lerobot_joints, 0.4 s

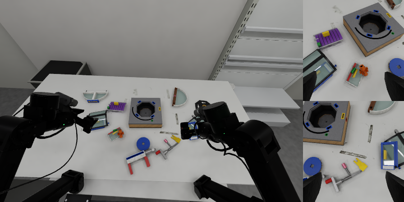R joints 32 65 96 -87 7 21, 192 -217 276, 57 19 -80, 18 -98 -10, 88. L joints -11 55 84 -71 11 11, 224 227 288, 64 -33 -69, -44 -90 3, 88. Camera -59 -33 739, 64 -1 -77, 2 -100 3
{"right_j1.pos": 32.5, "right_j2.pos": 65.5, "right_j3.pos": 95.6, "right_j4.pos": -86.9, "right_j5.pos": 7.0, "right_j6.pos": 21.4, "right_grip.pos": 100, "left_j1.pos": -10.9, "left_j2.pos": 55.1, "left_j3.pos": 83.9, "left_j4.pos": -71.2, "left_j5.pos": 11.1, "left_j6.pos": 11.2, "left_grip.pos": 100}

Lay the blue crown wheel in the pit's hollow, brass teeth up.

{"right_j1.pos": 38.6, "right_j2.pos": 75.4, "right_j3.pos": 97.0, "right_j4.pos": -85.2, "right_j5.pos": 7.3, "right_j6.pos": 33.1, "right_grip.pos": 100, "left_j1.pos": -10.0, "left_j2.pos": 61.3, "left_j3.pos": 81.3, "left_j4.pos": -61.4, "left_j5.pos": 19.3, "left_j6.pos": 17.7, "left_grip.pos": 100}
